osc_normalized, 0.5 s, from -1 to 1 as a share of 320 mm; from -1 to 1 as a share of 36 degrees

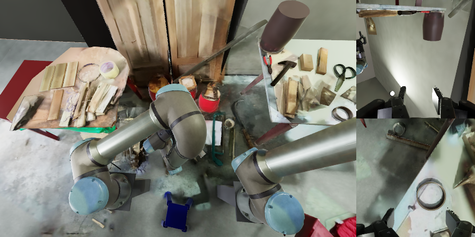R 431 -871 700, 0 0 -100, 85 53 0, 79. L 391 -37 666, 57 -73 38, 79 62 0, 44. Camera 79 0 1292, 38 6 -92, 7 -100 -4

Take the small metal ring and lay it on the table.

done
